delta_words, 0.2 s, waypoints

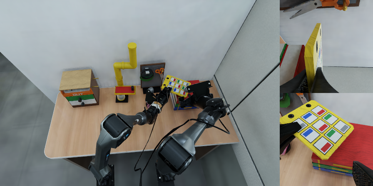R 235 692 434, -18 71 68, 96 -1 27, 99. L 150 752 520, 56 10 82, 8 -99 7, 8. Camera 916, -2 83 55, 100 2 0

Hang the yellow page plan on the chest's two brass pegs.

R right 0 tipaway 0 L left 50 up 20 near 48 tipaway 1 cw 1 tipleft 5 close 8
